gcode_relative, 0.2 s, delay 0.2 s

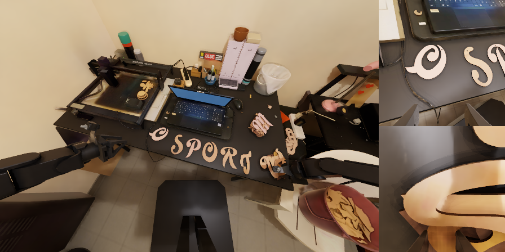R 292 -462 20, 2 0 -100, 99 -11 2, 22. L 402 310 204, 61 -53 -58, -50 -83 23, 38. Base. Camera 217 27 644, 50 -1 -86, 0 -100 1

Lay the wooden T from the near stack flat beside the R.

T1 G91 G1 X0.4 Y-2.2 Z-0.1 A0.0 B0.0 C0.0 S16.6
T2 G91 G1 X0.0 Y0.0 Z0.0 A0.0 B0.0 C0.0 S38.7
